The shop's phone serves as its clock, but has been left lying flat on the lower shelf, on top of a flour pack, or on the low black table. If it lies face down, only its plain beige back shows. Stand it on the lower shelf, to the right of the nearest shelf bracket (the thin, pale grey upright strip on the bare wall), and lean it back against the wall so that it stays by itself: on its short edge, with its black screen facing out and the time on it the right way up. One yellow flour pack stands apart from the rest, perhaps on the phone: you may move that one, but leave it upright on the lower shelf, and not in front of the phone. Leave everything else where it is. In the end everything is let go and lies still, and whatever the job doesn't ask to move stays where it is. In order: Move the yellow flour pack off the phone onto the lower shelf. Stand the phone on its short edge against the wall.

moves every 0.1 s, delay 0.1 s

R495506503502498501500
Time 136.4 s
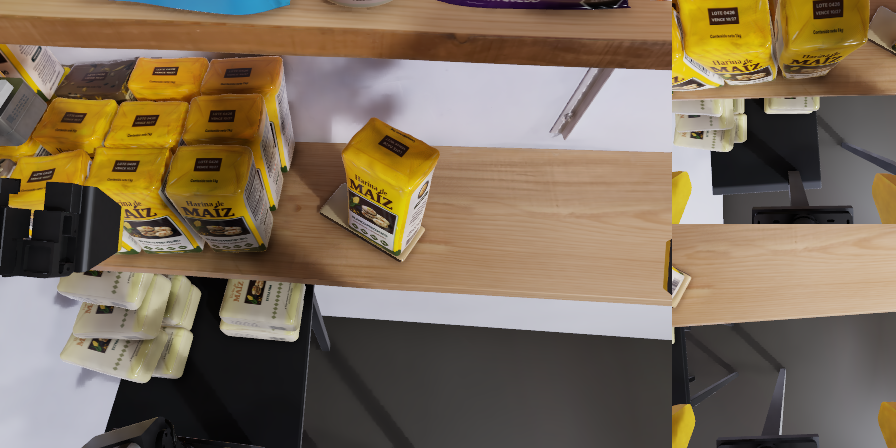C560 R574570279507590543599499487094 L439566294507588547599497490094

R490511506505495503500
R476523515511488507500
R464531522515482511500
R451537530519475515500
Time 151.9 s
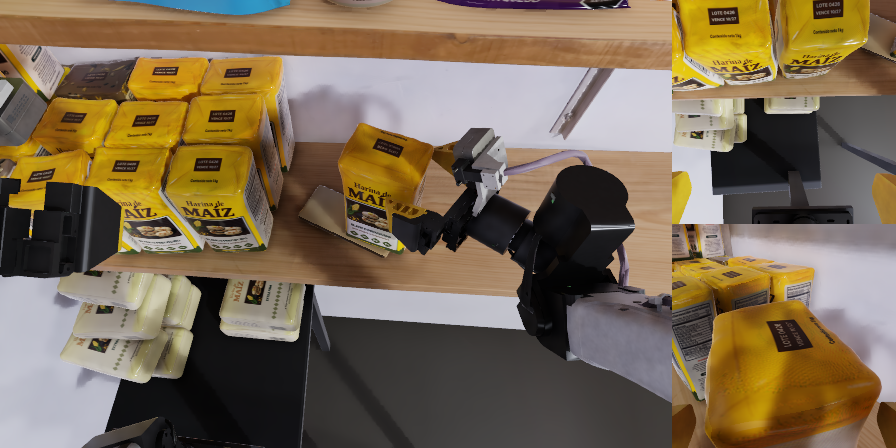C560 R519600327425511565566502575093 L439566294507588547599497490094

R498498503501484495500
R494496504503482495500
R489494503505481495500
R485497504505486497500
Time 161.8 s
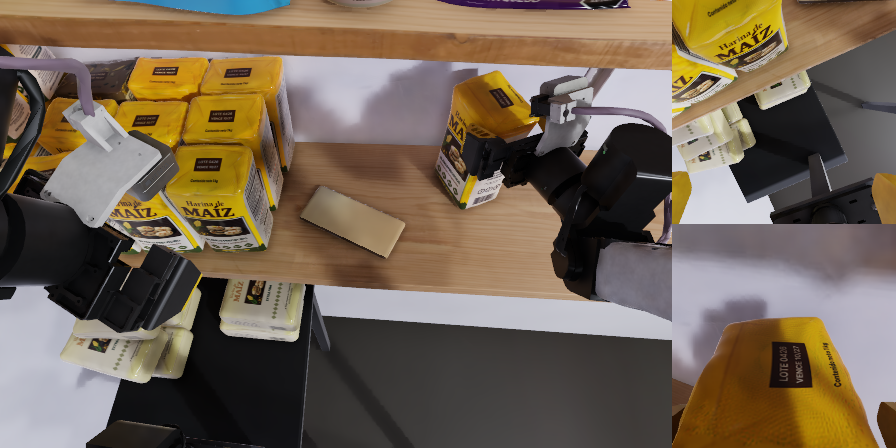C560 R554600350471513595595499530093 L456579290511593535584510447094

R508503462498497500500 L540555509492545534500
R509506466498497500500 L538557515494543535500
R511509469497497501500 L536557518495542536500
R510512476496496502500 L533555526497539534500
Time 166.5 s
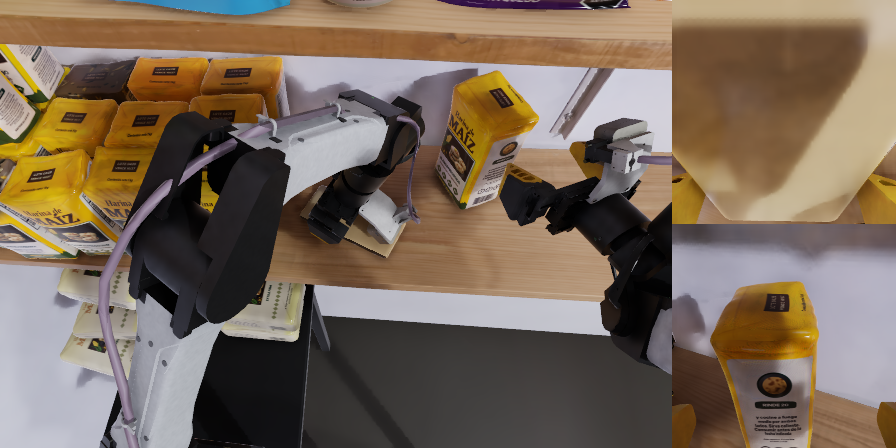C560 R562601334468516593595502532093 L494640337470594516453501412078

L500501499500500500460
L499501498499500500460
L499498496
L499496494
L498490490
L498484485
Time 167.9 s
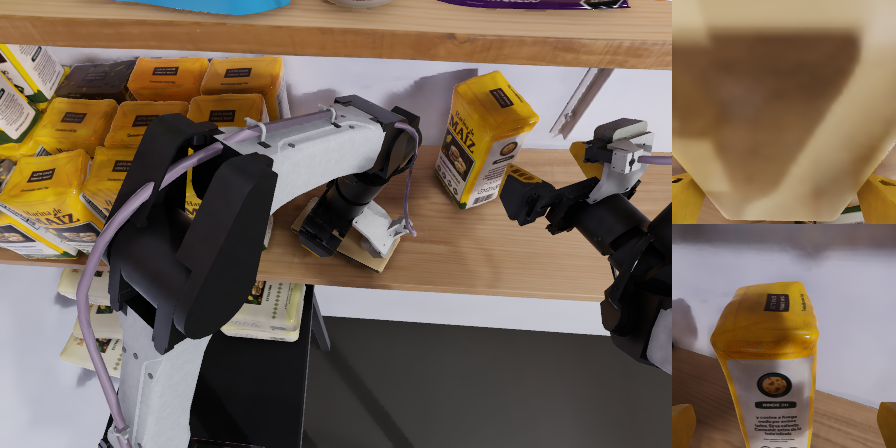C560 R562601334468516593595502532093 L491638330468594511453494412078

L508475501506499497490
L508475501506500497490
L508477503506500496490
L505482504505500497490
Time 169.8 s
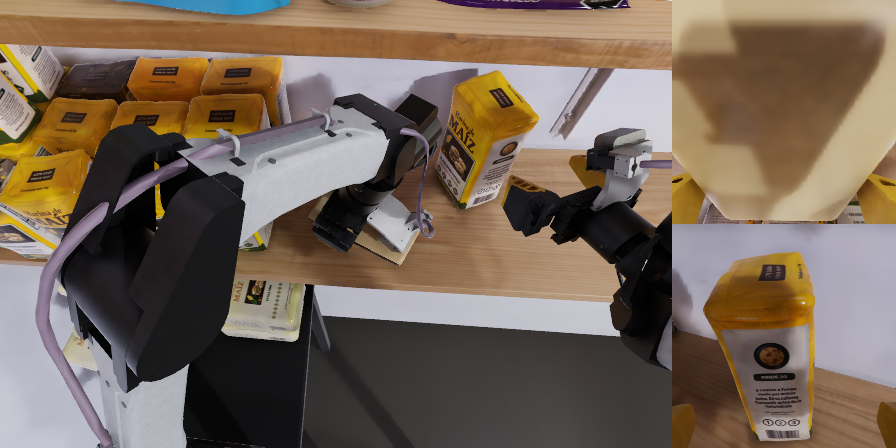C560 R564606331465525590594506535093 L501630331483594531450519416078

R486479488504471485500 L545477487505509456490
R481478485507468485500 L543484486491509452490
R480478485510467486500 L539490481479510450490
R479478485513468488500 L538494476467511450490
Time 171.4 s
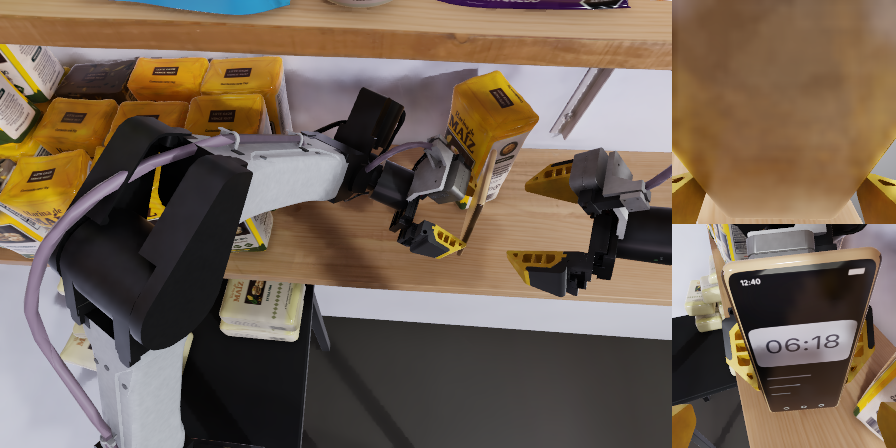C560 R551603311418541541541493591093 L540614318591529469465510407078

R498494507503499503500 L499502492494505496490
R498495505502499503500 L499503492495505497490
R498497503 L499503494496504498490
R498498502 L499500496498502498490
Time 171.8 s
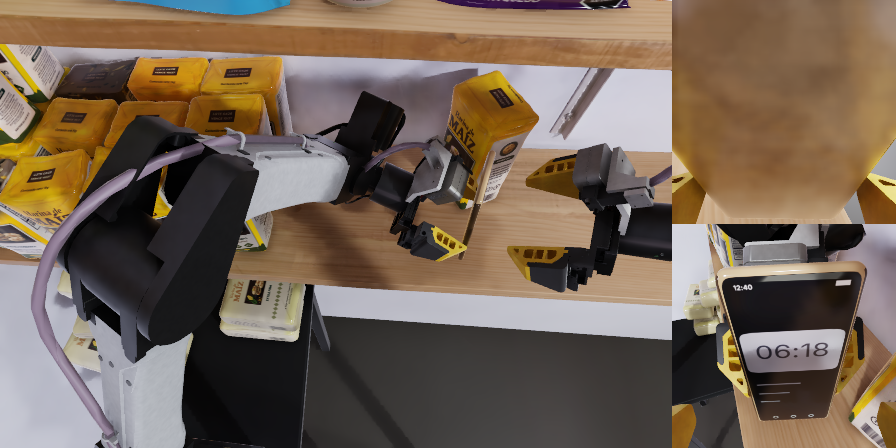C560 R551601313417538541541491591093 L540614317590526465463506407078

R498500501 L500498499
hold
hold
hold
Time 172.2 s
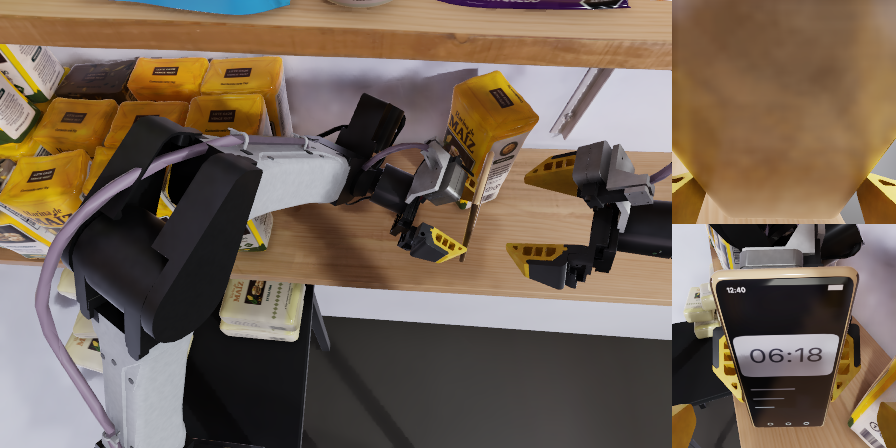C560 R550601313417537541541491591093 L540614316590523464461506408078

hold
R497501502
R494502503
R487505505
R482507505497501500500
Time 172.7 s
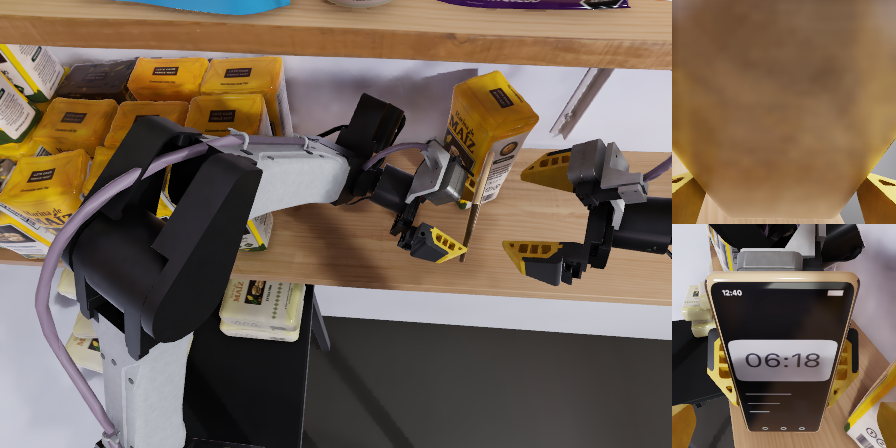C560 R549601315417537541539487591093 L540614316590523463461506408078

R477509501494501502500
R477509499492502502500
R481509498491503502500
R484510497491504502500
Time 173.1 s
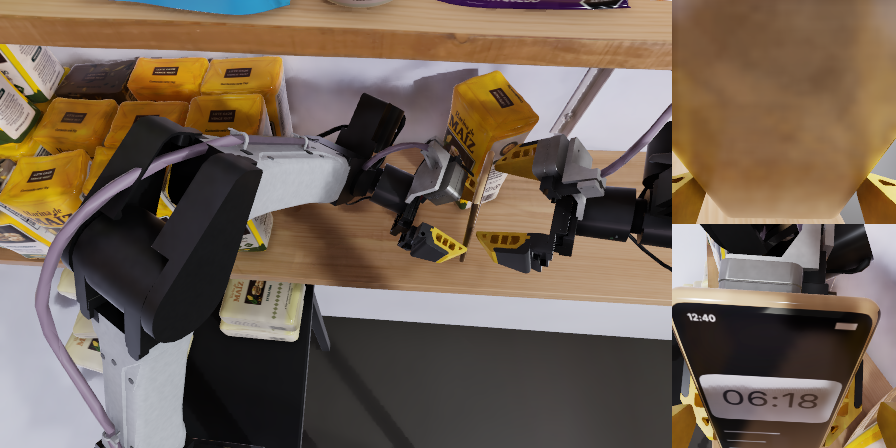C560 R542603319416536540537484591093 L540614316590523464461506408078

R489509496491504501500
R492508495492504500500
R497506495494503499500
R499505494495503499500
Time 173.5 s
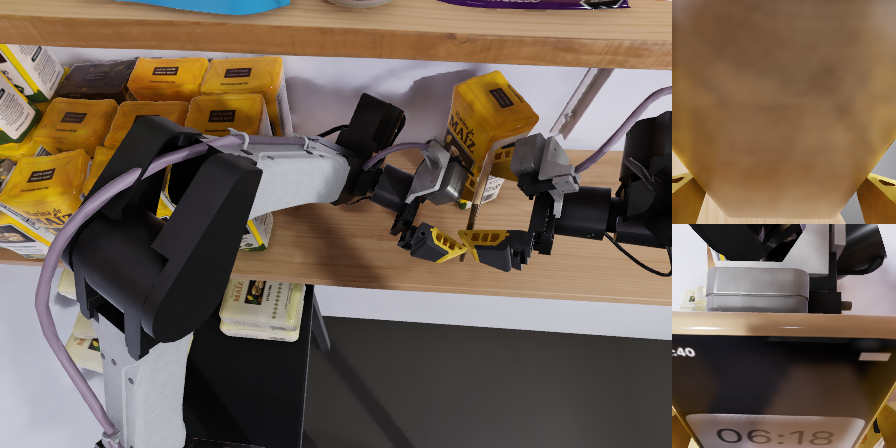C560 R538604320415536540538488592093 L540614316590524464461506408078

R500504494496503499500
R500504494497502499500
R500504494497502499500
R500504494498502498500
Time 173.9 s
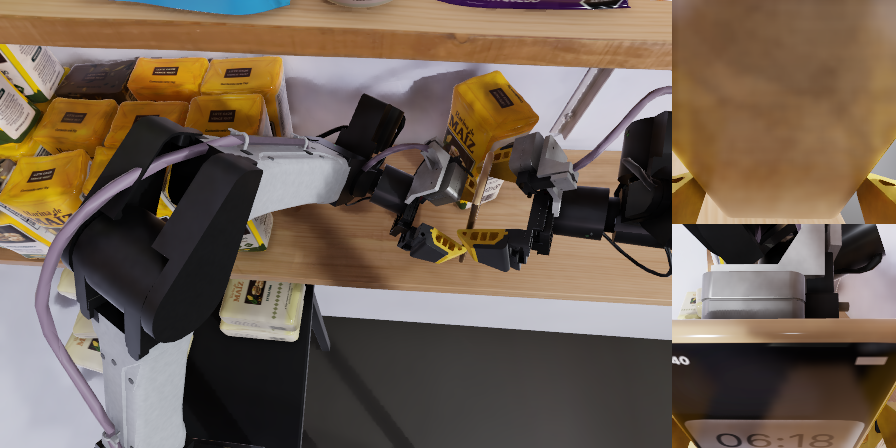C560 R538605320416536540539491592093 L540614316590524464462506408078

R501503495
R501502498
hold
hold
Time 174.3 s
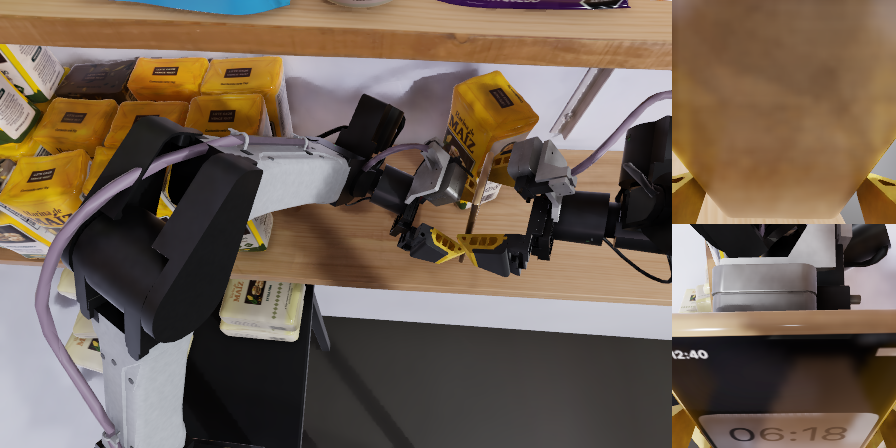C560 R538605319417538540540491591093 L540614316590524464462506408078

hold
hold
hold
R500500500500500500460
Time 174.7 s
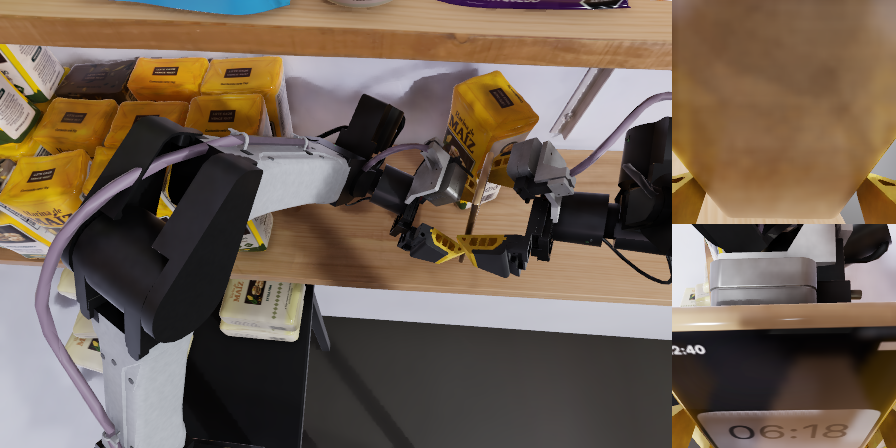C560 R538606318417538540540492591093 L540614316590524464462506408078

R500500500500500500460
R499499499500500501460
R499499499500500501460
R499499499500500501460
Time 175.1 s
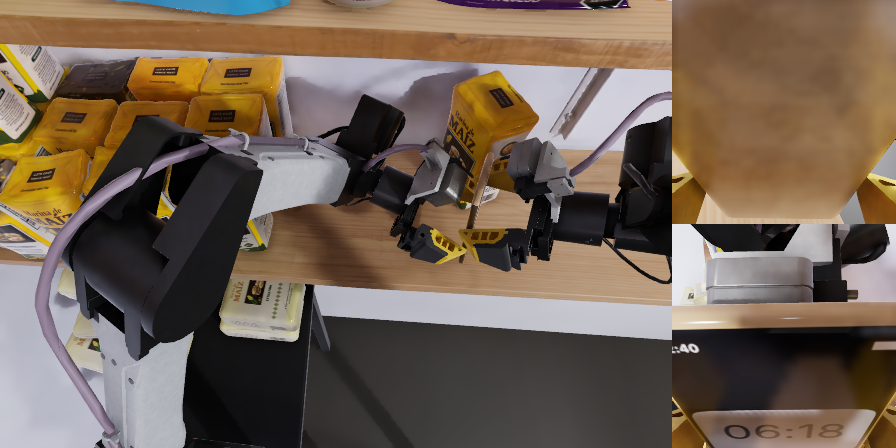C560 R538606319417539541541491591078 L540614316590524464461506408078

hold
hold
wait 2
L500500500500500500517
L500499500500500500517
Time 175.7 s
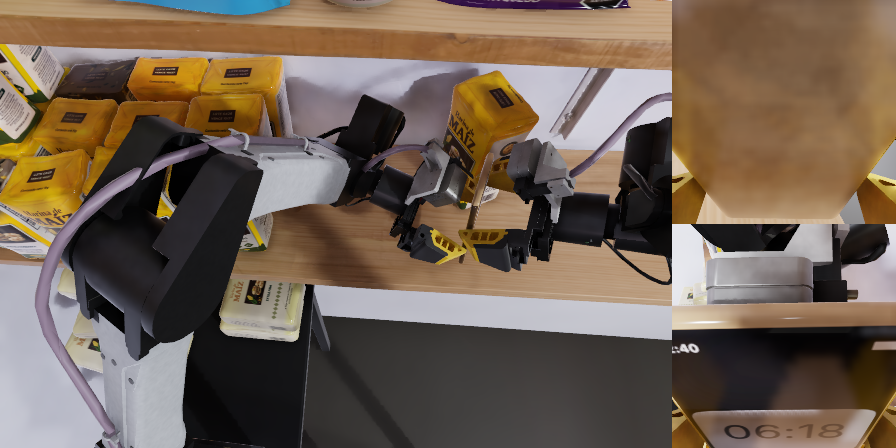C560 R538606319417538541541491591078 L540614316590524463461506408079

L500500500500500500515
R500497501
R500497501
R500497501
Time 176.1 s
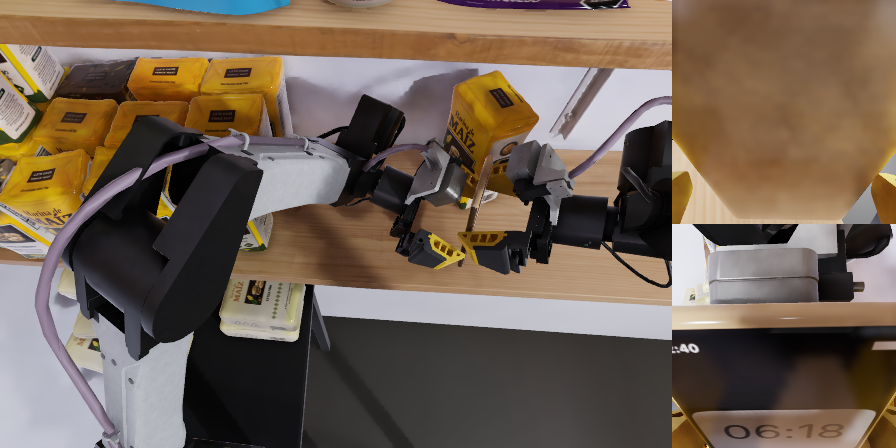C560 R538606318417539541541493591078 L540614316590524463461505408093

R500497501 L497499501
R500497501 L495498502
R500497501 L490496504
R500497501 L484493508
R508497502500502501490 L481489513504500497500
R517498502499506502490 L480485516507500495500
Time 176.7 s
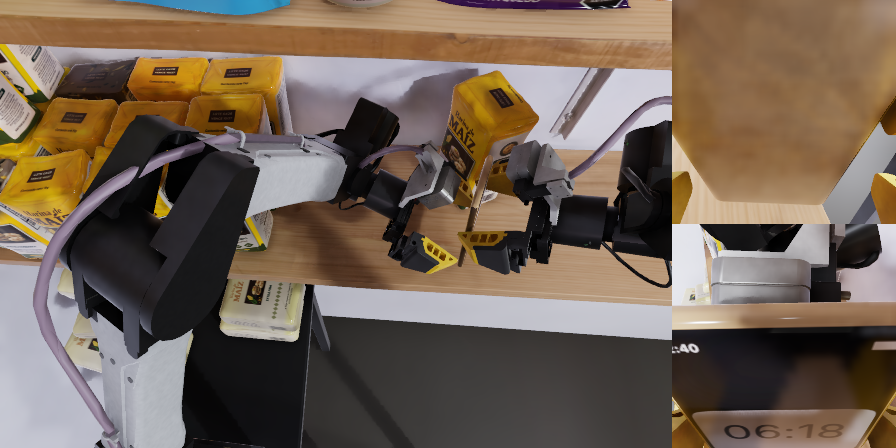C560 R538606318417539541541493591078 L536616315589525462461498408093

R535499506497513503490 L485485513508501495500
R553500510495521503490 L490486510508502494500
R565501519493526503490 L495487508508502494500
R569502525491528503490 L497490506506501495500
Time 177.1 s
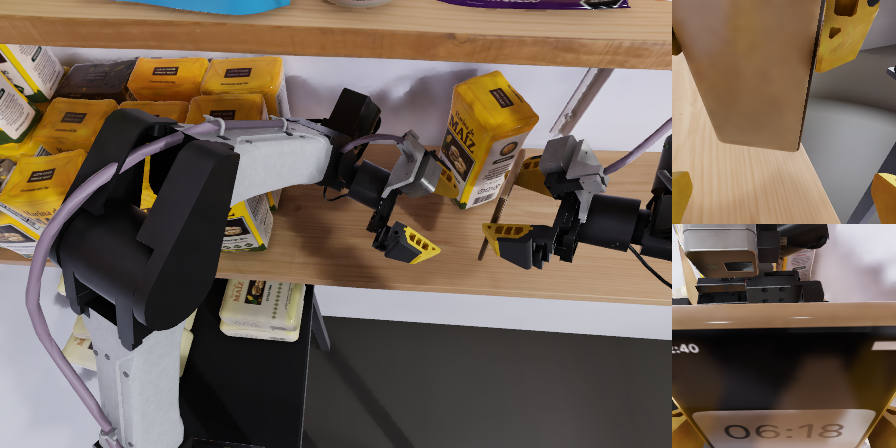C560 R549605321423537552553493584078 L532614318589525463461500408093

R570504534489529501490 L498493506504501496500
R572506542488530500490 L498494505503500497500
R574508546488531499490 L498493505503500497500
R576510546488533500490 L498494505
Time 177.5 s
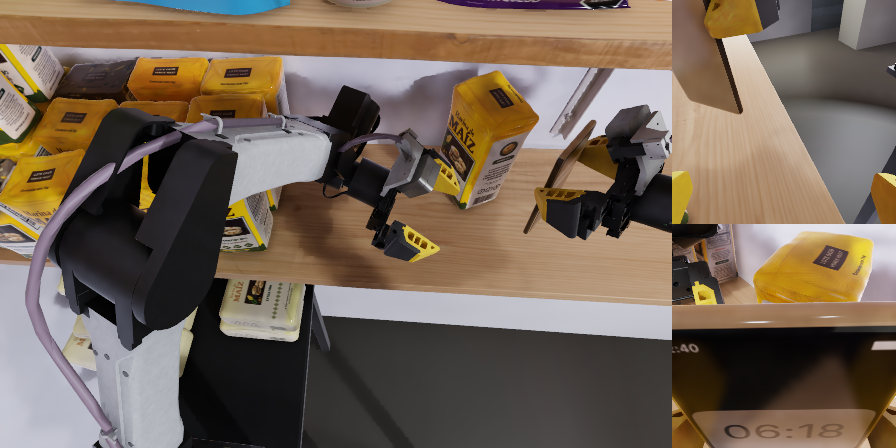C560 R569604331439539569573494568078 L532613318589525463461503408093

R579512545489535501490 L498495504
R582513542489537501490 L500495503
R585517539490539503490 L500497501
R587519537492541503490
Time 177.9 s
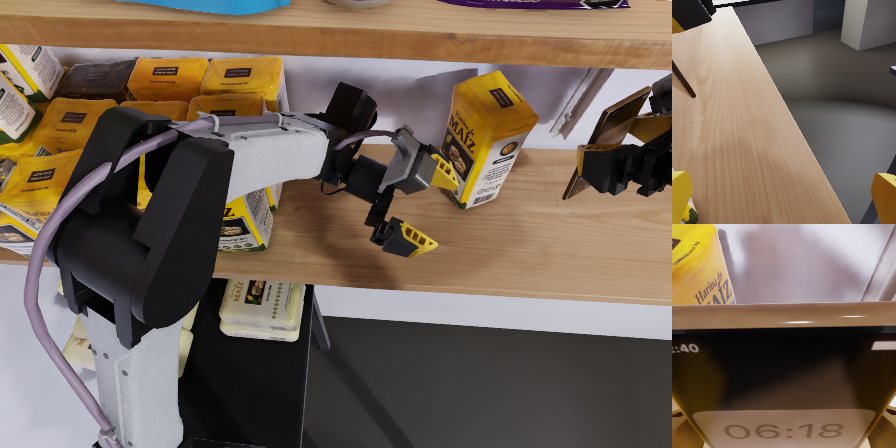C560 R589605346462543582590495544078 L531612319590524463461506408093

R583522535493541503490
R578524533494541504490
R563521527496535503490
R550517522497529503490
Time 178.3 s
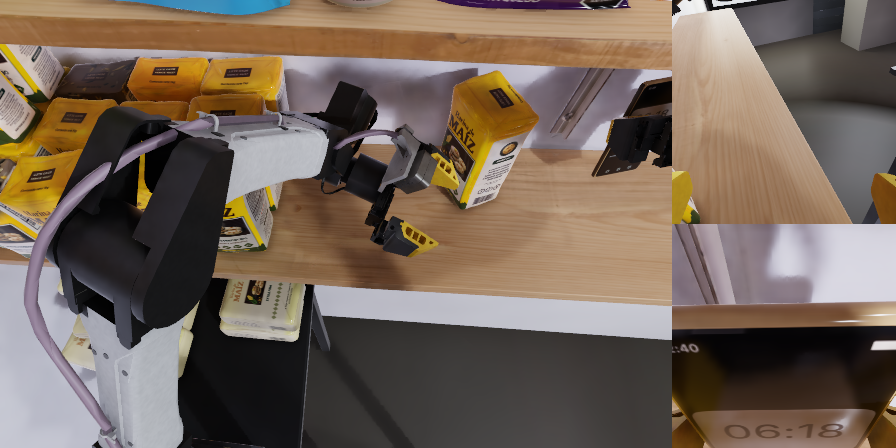C560 R609610357490546588599498513078 L531612319590523463461506408093

R535511513497521502490
R525505508498515501490
R518502506499510499490
R515501506500508499490
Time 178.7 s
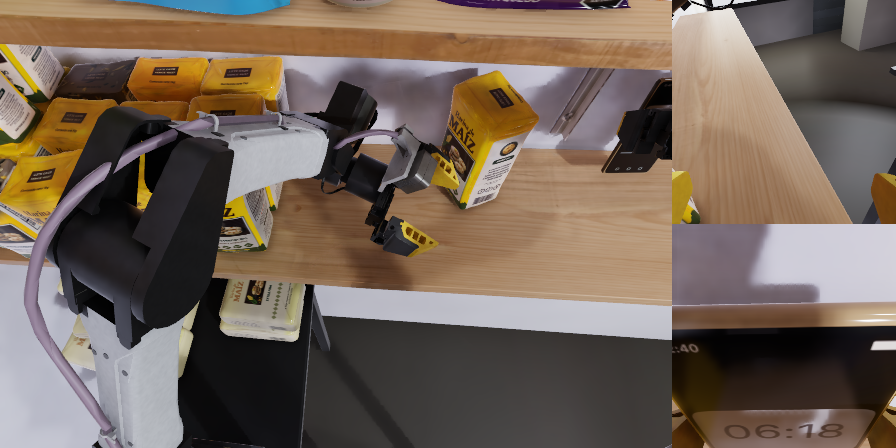C560 R616613360502548588600501497078 L531612319590523463461506408093

R514502505500507499490
R513502505500506499490
R510503504499505499490
R507502502499504499490
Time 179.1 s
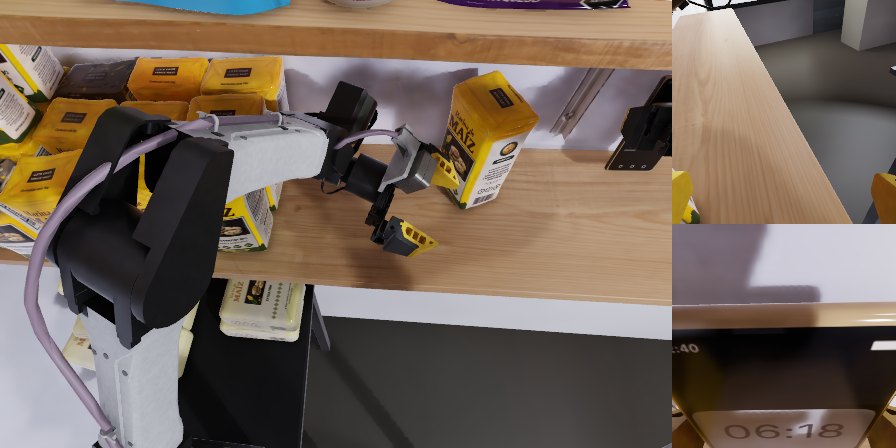C560 R618613361506548588600500493078 L531612319590523463461506408093

R504501501
hold
hold
hold
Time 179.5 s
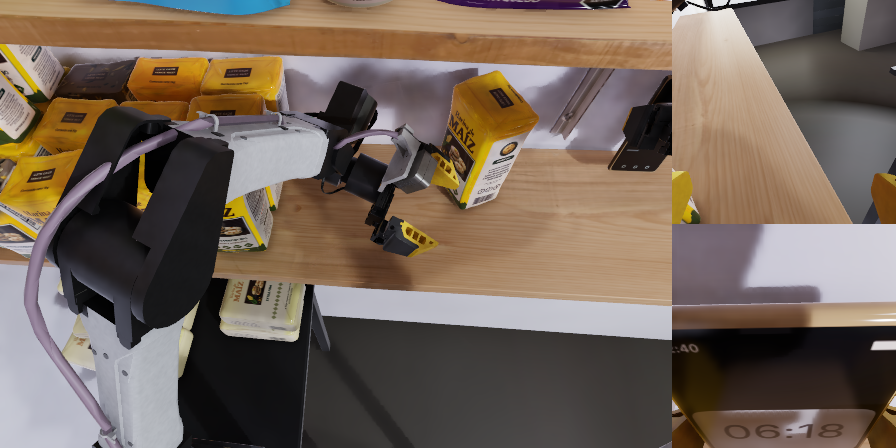C560 R620613361509549587599499490078 L531612319590523463461506408093

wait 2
R499501502
R500502503
R500505505
R500507507
R500509509
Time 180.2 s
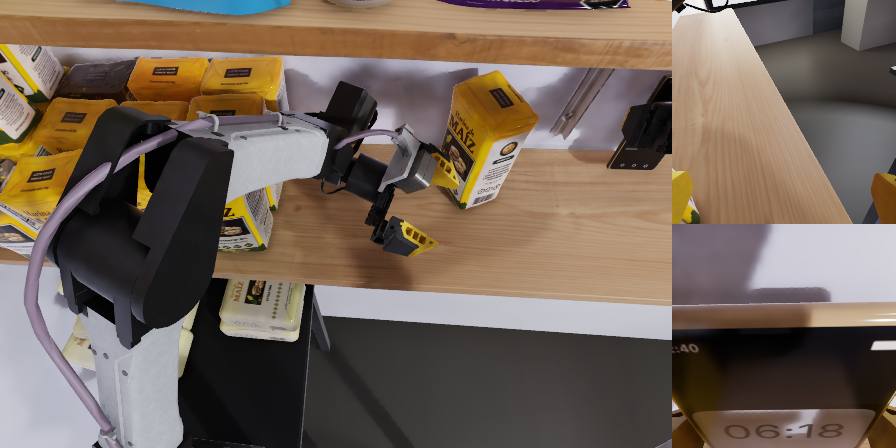C560 R620614363509548587600499490078 L531612319590523463461506408093

R500510509
R501509507
R501508504
R502505502
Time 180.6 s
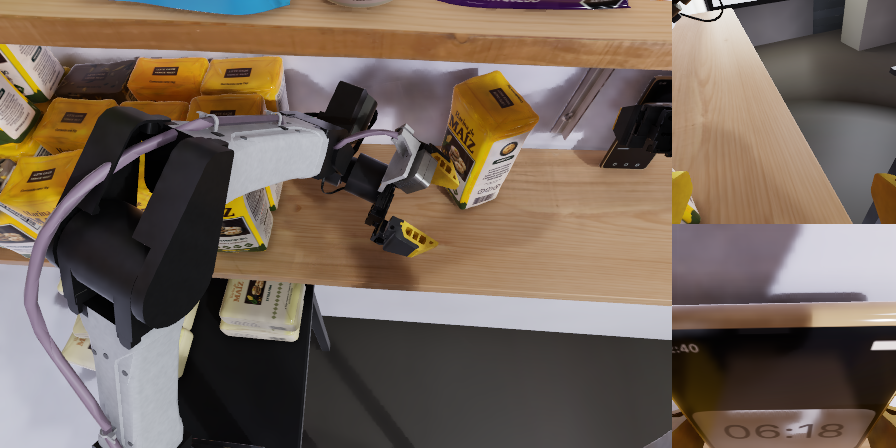C560 R620617366508548587600499491078 L531612319590523463461506408093

R501503500
hold
hold
hold
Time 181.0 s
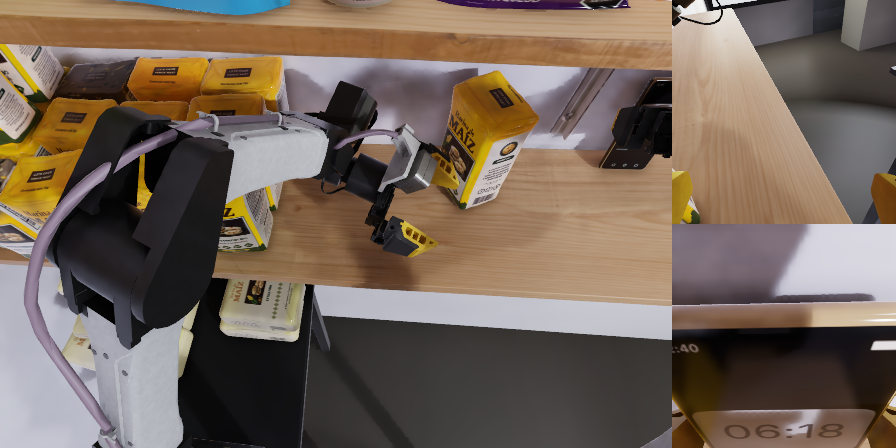C560 R620618366509548587600499491078 L531612319590523463461506408093

hold
hold
R500501499500500500516
R500501499500500500516
R500501499500500500514
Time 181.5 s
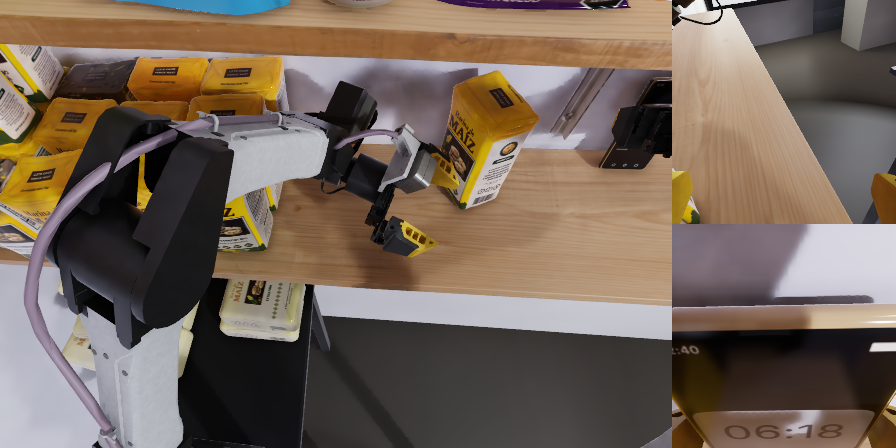C560 R620618366509548587600499490086 L531612319590523463461506408093

R499504498
R499504498
R499504498
R499502496
R499501493
R498497486
R497494479
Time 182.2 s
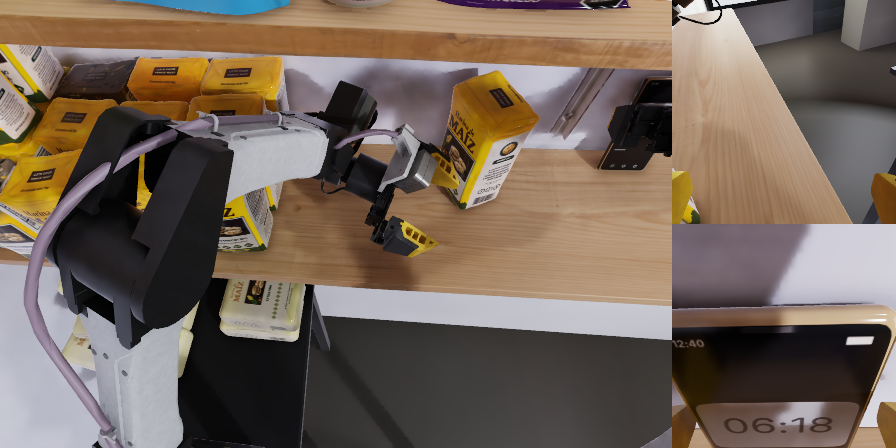C560 R620618366509547588600499490093 L531612319590523463461506408093

R496485466
R496473457
R499466448
R500466445
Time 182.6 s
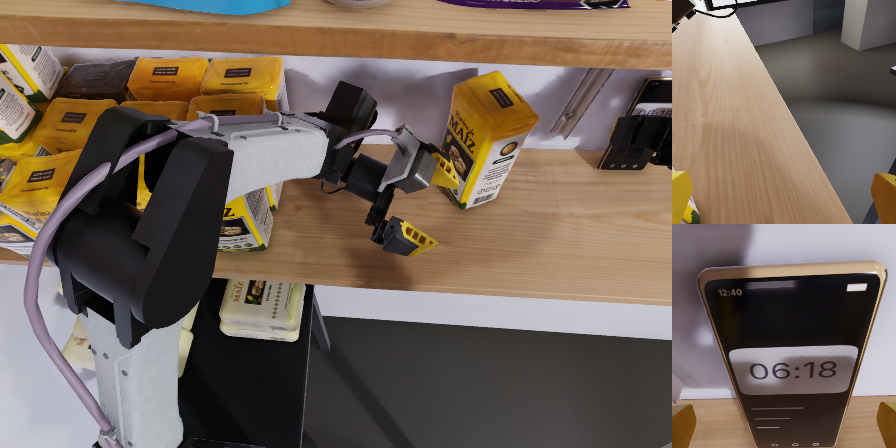C560 R618615357509549587599501490093 L531612319590523463461506408093

R498475454
R496484464
R495494477500497500500
R496500485
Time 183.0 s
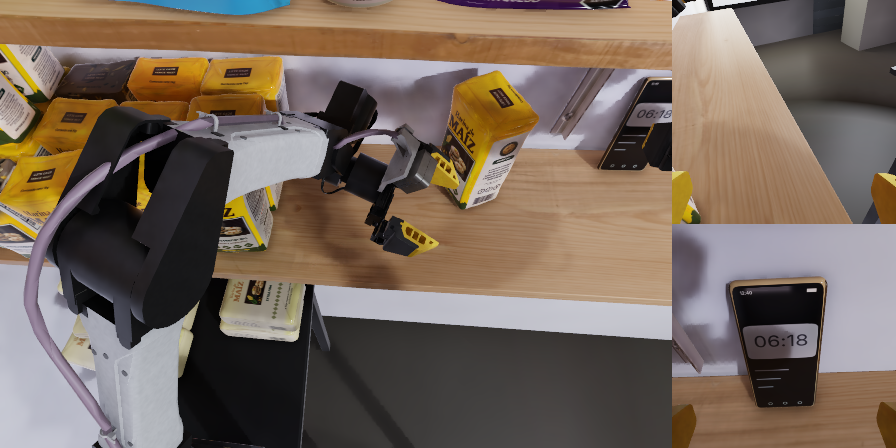C560 R619606345510547588599500489093 L531612319590523463461506408093

R497502490
R498502490
R498502490
R498502490
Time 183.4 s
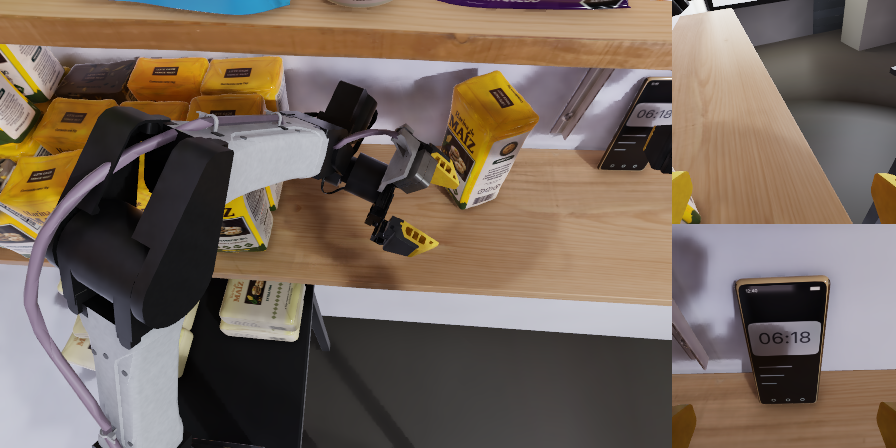C560 R618605344509547588600500490093 L531612319590523463461506408093

R500500493
R500498496
R499499498
hold
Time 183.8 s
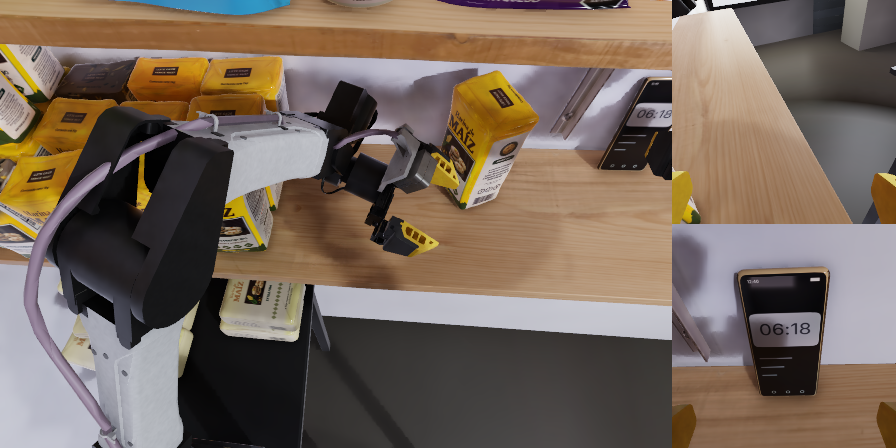C560 R618606342508547588600500491093 L531612319590523463461506408093

hold
hold
hold
hold
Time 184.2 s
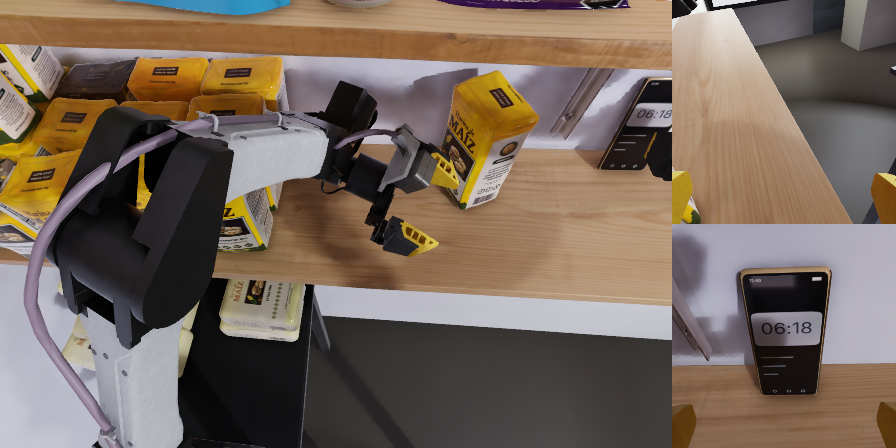C560 R618606342508547588600500491093 L531612319590523463461506408093

hold
hold
hold
hold
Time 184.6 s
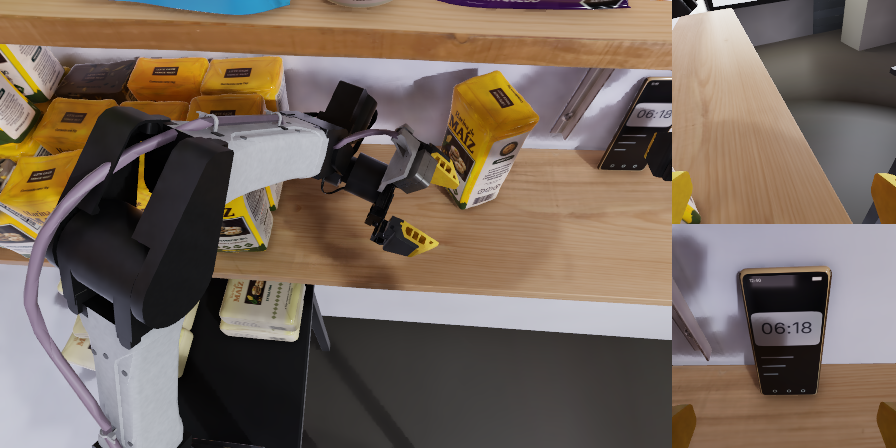C560 R618606342508547588600500491093 L531612319590523463461506408093

hold
hold
hold
hold
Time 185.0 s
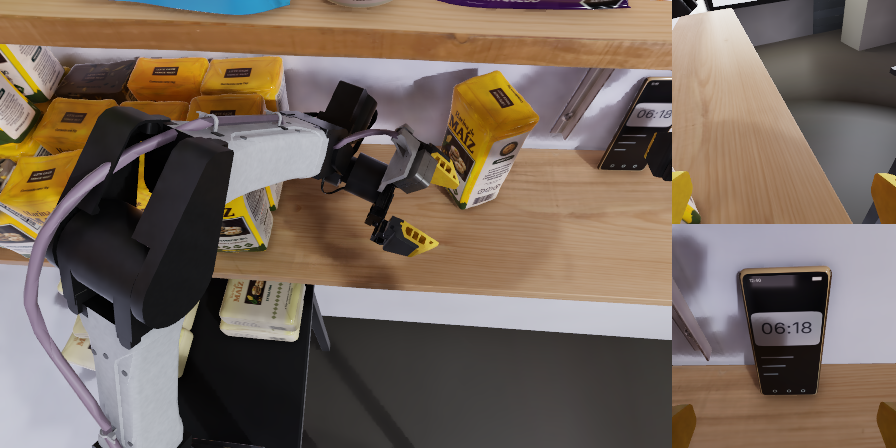C560 R618606342508547588600500491093 L531612319590523463461506408093

done
